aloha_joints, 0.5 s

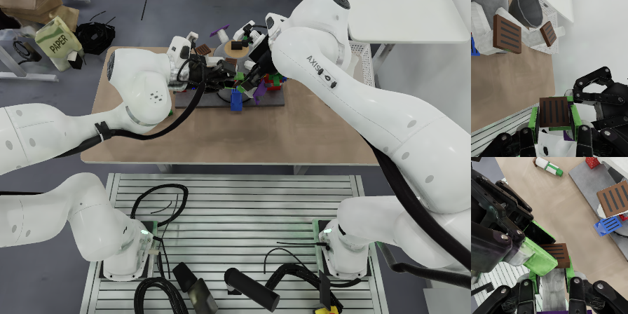R joints 2 -26 31 -122 41 114 -41, 361 -14 335, 6 51 -86, 89 -41 -19, 28. L joints -61 -36 13 -146 -53 164 -6, 365 11 347, 31 -82 -48, -6 -52 85, 38. Camera -192 25 1009, 43 -2 -91, 0 -100 2
[-1.073, -0.622, 0.232, -2.557, -0.933, 2.858, -0.096, 0.46, 0.041, -0.458, 0.534, -2.131, 0.713, 1.998, -0.722, 0.35]

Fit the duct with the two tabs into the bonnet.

[-1.073, -0.618, 0.232, -2.554, -0.933, 2.858, -0.096, 0.00, 0.041, -0.473, 0.513, -2.116, 0.709, 1.963, -0.722, 0.50]
